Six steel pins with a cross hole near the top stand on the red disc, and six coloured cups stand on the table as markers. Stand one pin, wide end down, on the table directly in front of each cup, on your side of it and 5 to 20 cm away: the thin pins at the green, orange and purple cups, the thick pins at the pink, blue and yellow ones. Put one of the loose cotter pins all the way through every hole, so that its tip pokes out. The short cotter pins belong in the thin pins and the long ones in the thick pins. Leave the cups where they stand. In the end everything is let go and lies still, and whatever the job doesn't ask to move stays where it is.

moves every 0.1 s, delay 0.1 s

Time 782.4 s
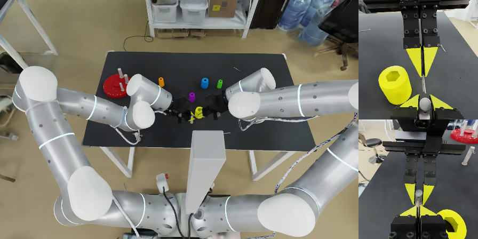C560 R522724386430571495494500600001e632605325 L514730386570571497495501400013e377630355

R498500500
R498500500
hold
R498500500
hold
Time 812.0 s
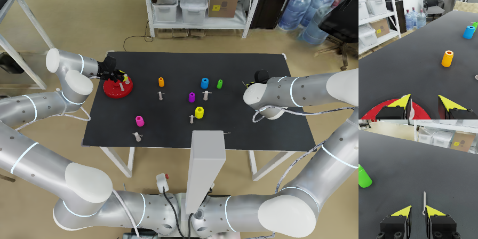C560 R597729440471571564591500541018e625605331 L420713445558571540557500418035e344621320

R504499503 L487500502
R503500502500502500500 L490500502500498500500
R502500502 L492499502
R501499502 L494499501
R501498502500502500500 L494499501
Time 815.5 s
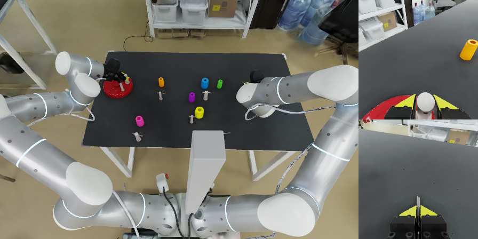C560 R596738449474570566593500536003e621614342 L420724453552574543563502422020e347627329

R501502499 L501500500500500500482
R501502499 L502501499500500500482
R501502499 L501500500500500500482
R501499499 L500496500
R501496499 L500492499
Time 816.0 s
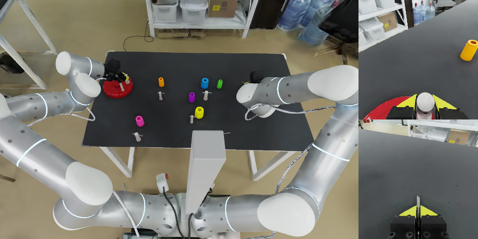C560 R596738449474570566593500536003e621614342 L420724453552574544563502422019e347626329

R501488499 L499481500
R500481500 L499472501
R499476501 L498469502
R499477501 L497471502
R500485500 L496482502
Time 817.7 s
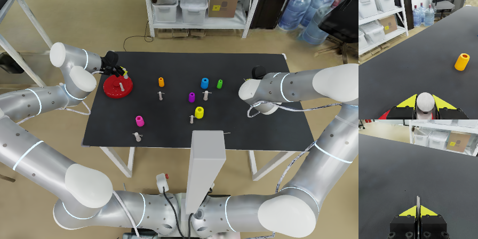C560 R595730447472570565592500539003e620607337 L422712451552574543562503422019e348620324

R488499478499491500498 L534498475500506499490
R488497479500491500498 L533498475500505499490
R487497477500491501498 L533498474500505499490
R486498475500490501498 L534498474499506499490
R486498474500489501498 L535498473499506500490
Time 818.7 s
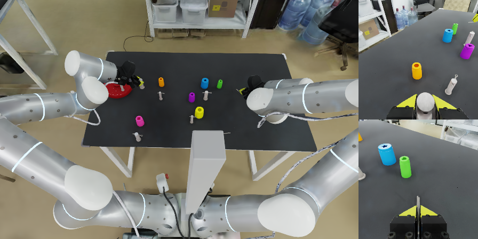C560 R582729427454571553575500566003e635605324 L447710430559573535550502413019e350616323

R490498482500493501498 L524499481500504500490
R488498479500490501498 L527499478500504499490
R487497476500490501498 L534500473499506499490
R492497483501494500498 L527501478499505499490
R490497482501493500498 L527500480500504500490
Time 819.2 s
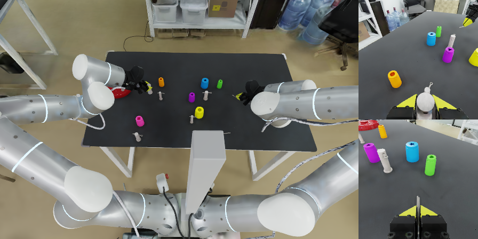C560 R576728418446571545565500576003e642605318 L459709421561573531543502410019e352615323

R488497479500490500498 L529500477500504500490
R486497476500489501498 L535500472499506499490
R492497484501493501498 L526501479499505499490
R491497483500493500498 L525501479499505500490
R488497480500491500498 L529499477500505500490
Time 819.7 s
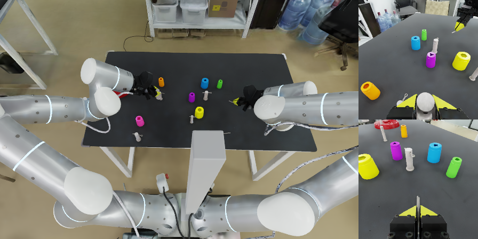C560 R571727408440571537553500585003e646606312 L470708411564572527538501407019e354614326

R486496477501490500498 L535499473500506499490
R491497484501493500498 L526501478499505499490
R490498483500493500498 L525502478499504500490
R488498479500491500498 L528500477499504500490
R486497476500489500498 L535500472499507499490
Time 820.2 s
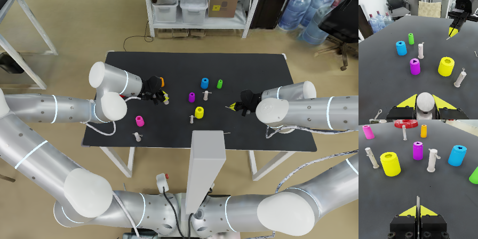C560 R565727399435571528539500592003e649605308 L482707402565572523532501405019e358613329

R491497484500492501498 L525501479499505499490
R491497485501493501498 L525501479500504500490
R489497481501492500498 L529501477500505500490
R486497476500490500498 L534502471499507500490
R490497483500492500498 L525503478499505499490
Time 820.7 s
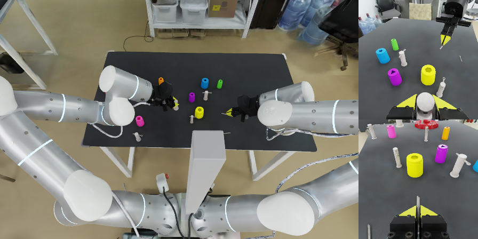C560 R559726389432571517524501597003e651605304 L495706392567572518524501403018e363612333

R491496485501493500498 L524507479500504499490
R489497481501491500498 L527511477499504500490
R486498476500489500498 L532514471499506500490
R490498484500493500498 L524511478499505500490
R491497486501494500498 L522516479498504500490
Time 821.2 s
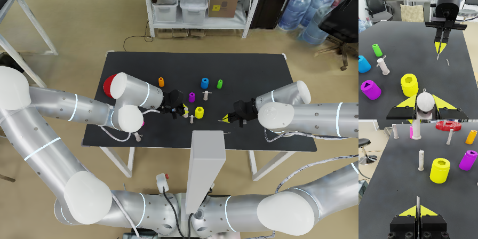C560 R553725379430571506510501600003e652605301 L506709382569571514518501402018e371614340

R489498482501492500498 L524520479499504500490
R487497479501490500498 L528524476499506500490
R491497487500494501498 L519518482499504500490
R488497490500495501498 L518519484499503500490
R485498490501495500498 L519520484499503500490
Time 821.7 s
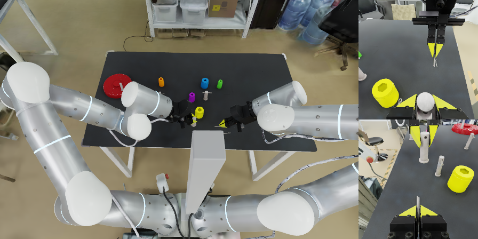C560 R548725371429571498498501600003e652605301 L516716374570570509512501401018e380618349

R483499490501495500498 L520522481499504501490
R483499492500497500498 L515519486499503500490
R485500496 L511517489
R487500498 L508516492
R489500498 L507514493499502501490
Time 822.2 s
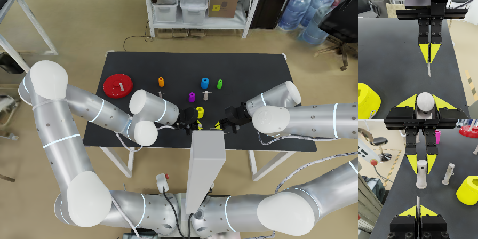C560 R541724369429571495494501600003e650604304 L522724369571570507509501400018e389623355

R493500499 L505509495
R494500499 L503507497
R493500500 L502507498
R492500499 L502508497
R493500499 L501507498
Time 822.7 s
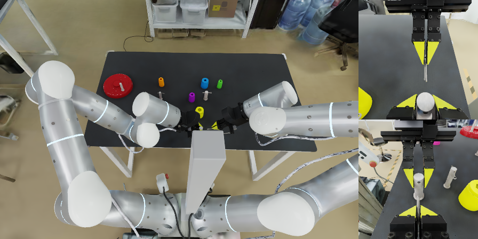C560 R538724368429571495493501600003e648604306 L524728367570571505507500400018e392625358

R494500499 L501507498
R494500499 L500505499
R494500499 L500503498
R495500499 L500502499
R497500500 L500501499
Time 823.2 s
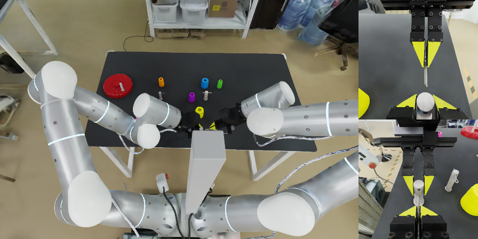C560 R536724368429571495493501600003e647604308 L524729367570571505507500400018e393626359

L500501498
L500501498
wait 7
R500498501
R499497501
R498497500
R497499499
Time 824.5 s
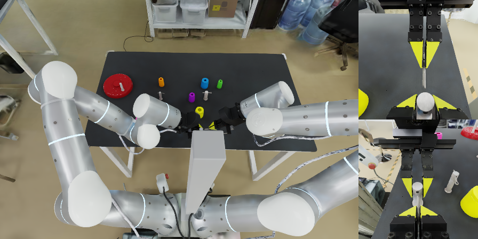C560 R535724368429571495493501600003e646604309 L524729367570571505507500400018e393627359

R497500499
R497500499
R498500499
R498500499
R498500500
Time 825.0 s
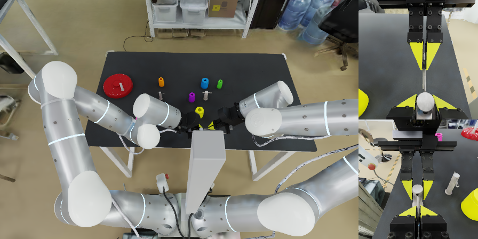C560 R534724368429571495493500600003e646604309 L524729367570571505507500400018e393627359

R498500499
hold
R498500500
hold
R498500499
hold
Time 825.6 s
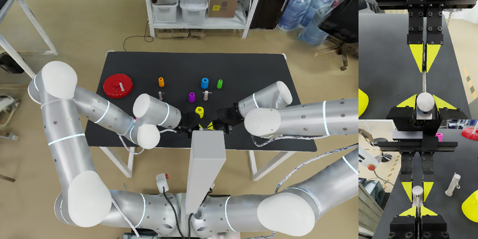C560 R533724368429571495493500600003e645604310 L524729367570571505507500400018e393627359

R498500499
R497500499e494496502
R497500499e493495502
R496500501
R495500501
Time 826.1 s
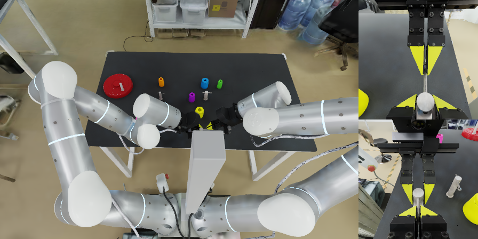C560 R532724368429571495493501600003e643603311 L524729367570571505507500400018e393627359

R494500500
R494500499
R494499499
R494500499
R493500499
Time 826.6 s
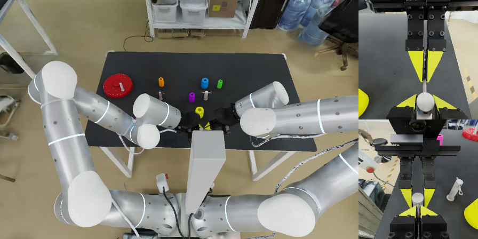C560 R529724368429571495493500600003e641602313 L524729367570571505507500400018e393627359

R493500499
R493500499
R494500499
R494500499
R496499500
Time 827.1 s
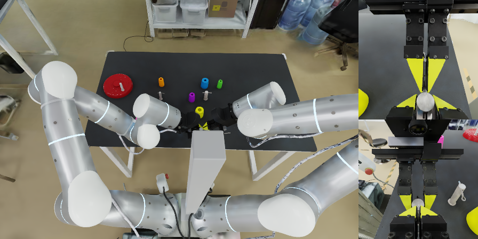C560 R527724367429571495493500600003e639602315 L524729367570571505507500400018e393627359

hold
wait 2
R500501500 L500501500
R500502500 L500502500
R500502500500499500516 L500502500500500500518
R501501501500500500516 L500501501501500500518
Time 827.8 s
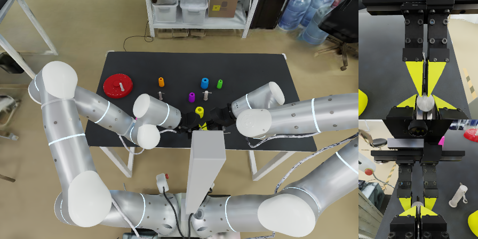C560 R526724367429571494493501600004e639602316 L524730366570571505507500400019e393627359

R501500501500500500512 L500500502501499500515
hold
hold
hold
hold
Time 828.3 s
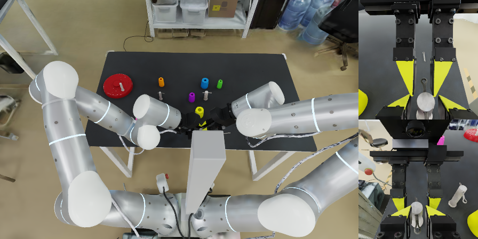C560 R526724368429571494493500600018e639602315 L524730366570571506507501400035e392626358

R502497500 L494490501500500500495
R503493500 L487480500500500500495
R506491501 L478473505500498499500
R507492501 L472473509
R508494501 L472477510501497499500
R509496501 L470483515501496499500
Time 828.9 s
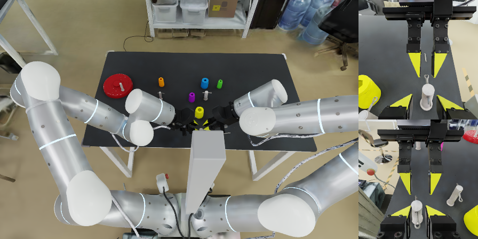C560 R528721368429571494492500600018e641601312 L516722368570571506508500400031e382621352

R511498501 L467490516500496500500
R512500501500499500500 L464493520500495500500
R509500500 L475494514500496500500
R510501502 L475496513500496499500
R513502502 L471497515500496499500
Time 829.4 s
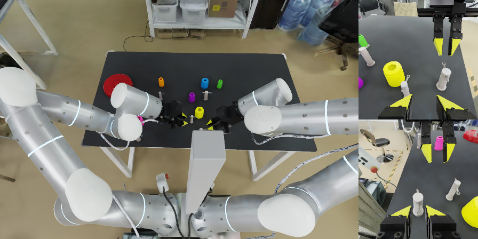C560 R532721368430571493491500600018e645602308 L503718376570571510514500401031e368619343

R516503503 L464498519500495500500
R511502502 L475497514500496500500
R511502502500500500500 L475496514500496500500
R513503501 L471497514500497500500
R517504503500499500500 L464497519501495500500e473505476
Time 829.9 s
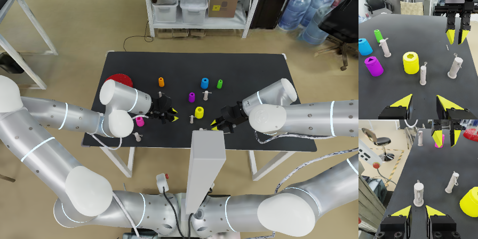C560 R538722368430571493490500599018e648603305 L491718383569571513519500402031e358620336

R513502503 L474497514501496499500e480505483
R513502505 L474497517501496499500
R514503503 L471497516500496500500
R517504503 L465497518500495500500
R512502502 L474497514500496500500
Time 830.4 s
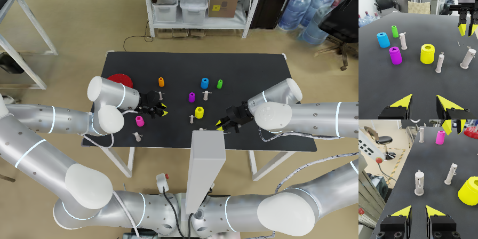C560 R544723368430571492488500599018e651604301 L477717391568571518525500403031e350621328

R511502503500500500500 L475497513500496500500
R513503502 L471497515501497500500
R516504504500500500500 L464498519501495500500
R511502503 L474498513500496500500
R510502503 L475497513500497500500
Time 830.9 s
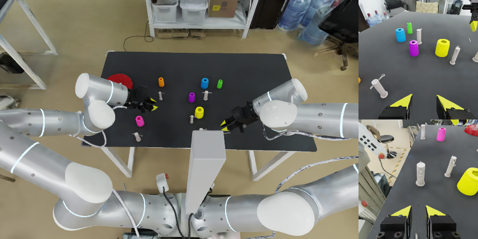C560 R550725369430571491487500599018e653605298 L464717398567571522531500405031e344621320

R511503502500499500500 L471497517501497500500
R514503502 L463497521501495501500
R511502503 L473498515500496501500
R510502503 L474497515501496501500e494500488
R510502502 L470497516501496500500e493500487
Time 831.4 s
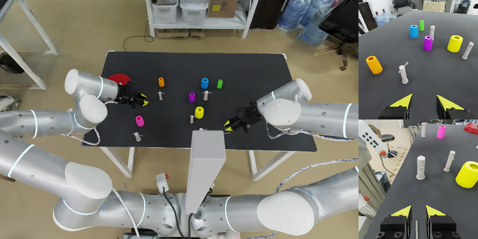C560 R555726369430571490486500599018e654605296 L452716405566571525536500407031e341620314

R512503502500499500500 L462498521500495500500
R508502502 L473498515500496500500
R508501503 L474497515501496501500
R508502502 L471497516501497501500
R510502502 L463497520501496501500
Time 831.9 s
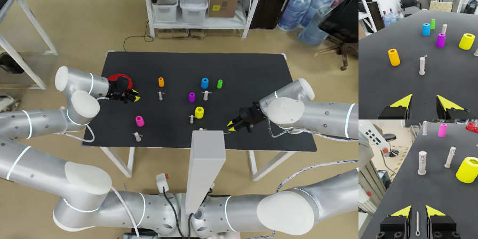C560 R559727369430571489485500599018e655606295 L440716413565571529541500409031e339619310

R508502502 L472498515501496500500
R507501502 L473498514500496500500
R507502501 L470498516500496501500
R509502501 L462497521501495501500
R506501501 L474498514501497501500
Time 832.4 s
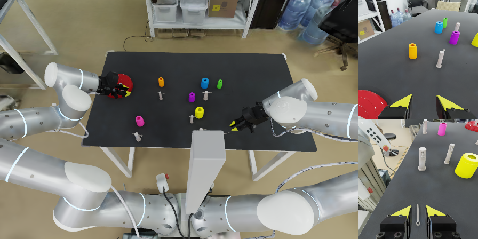C560 R563728369430571489485500599018e656606293 L426715421563571532546500411031e339618307

R506501502500499500500 L476499512500497501500
R506501501 L476498512500497500500
R507501503 L472498515501496500500
R504501502 L481499509
R503501501 L486499507
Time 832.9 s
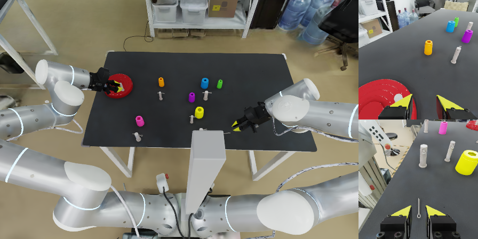C560 R565729370430571489484500599018e657606292 L416715427561570536551500414031e338618306

R503501500 L487498506500499501500
R504501500 L485498508
R503501501 L487499506500498501500
R503501501 L490499505
L494500502
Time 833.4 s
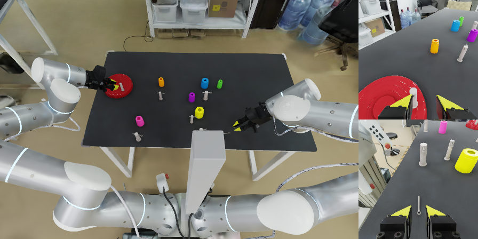C560 R567729370430571489484500599018e657606292 L411714430560571537552500415031e338618306

L495500502
R502500501 L494500502
R502500501 L493500503500499500500
R502500501 L493500503
R502500500 L493500502
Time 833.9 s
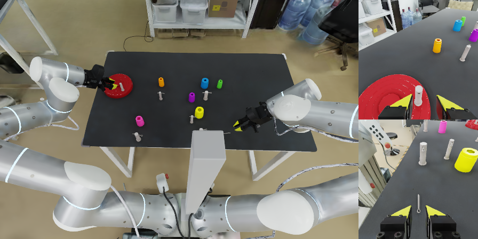C560 R567729370430571489484500599018e657607292 L408714431560571537553500415031e338618305

L495500502
L497500501
hold
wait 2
R494506499 L505508504501499501500
R488512498 L511515509502499502500
